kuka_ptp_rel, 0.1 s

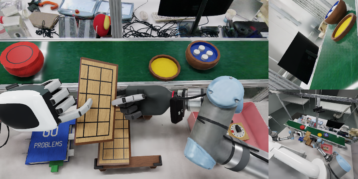R joints 39 -56 110 -208 -110 16, 450 9 143, -13 82 55, 45 55 -71, 13, tips -36 114 197, -34 144 197, -24 122 123, -45 121 109, -64 116 91. L joints -44 -99 -116 -46 114 146, 429 80 188, 21 -82 -53, -44 -56 70, 40, tips 40 103 198, 36 157 200, 26 121 120, 47 120 105, 66 113 87. Camera 194 -24 623, 52 -8 -85, -7 -100 5

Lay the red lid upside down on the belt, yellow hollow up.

R: GRIP(0.0)
L: PTP_REL {A1 -1.01, A2 1.65, A3 -1.29, A4 -0.80, A5 0.32, A6 -0.93}
L: GRIP(49.2)
